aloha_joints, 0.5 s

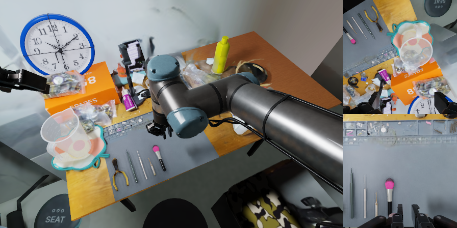R joints 115 -81 107 -116 -90 -179, 414 39 144, 0 0 -100, 41 -91 0, 18. L joints 71 -126 112 -103 -82 -15, 379 356 413, 47 -1 -88, 3 100 0, 88. Camera 73 5 752, 58 3 -82, 3 -100 -1
[1.245, -2.194, 1.951, -1.799, -1.429, -0.261, 1.00, 2.014, -1.407, 1.865, -2.030, -1.568, -3.121, 0.20]

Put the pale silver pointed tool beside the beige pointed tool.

[1.245, -2.194, 1.951, -1.799, -1.429, -0.261, 1.00, 1.987, -1.418, 1.859, -2.014, -1.569, -3.148, 0.20]
